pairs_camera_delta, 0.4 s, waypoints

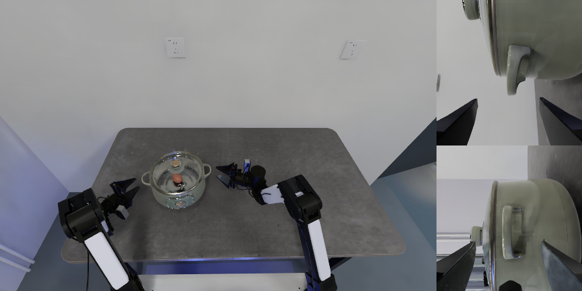R 0 122 953, -94 -25 25, -1 72 70, 59. L -355 165 893, 60 -57 57, -2 70 71, 59. Camera 884, 2 -70 -72

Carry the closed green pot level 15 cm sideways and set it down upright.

R: position x=+16 y=-8 z=-17 rotation rx=+0.5 ry=-0.7 rz=-0.5 grip=+1 | L: position x=-8 y=-2 z=-22 rotation rx=-0.3 ry=+0.7 rz=+0.6 grip=+1
